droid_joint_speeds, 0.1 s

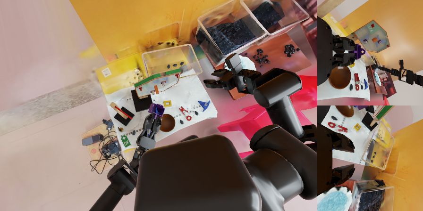R joints 27 -34 -33 -140 -33 74 20, 360 -383 159, 62 17 -77, 26 -96 0, 48. L joints 0 44 -63 -105 -11 -14 26, 302 -28 125, 71 -70 -3, -63 -62 -47, 9. Camera 158 26 900, 24 -13 -96, -45 -89 1

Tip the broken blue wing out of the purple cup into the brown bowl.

[0.00, 0.00, 0.00, 0.00, 0.00, 0.00, 0.00, 0.41, -0.26, 0.29, -0.02, -0.21, -0.12, 0.12, -0.55, 1.00]
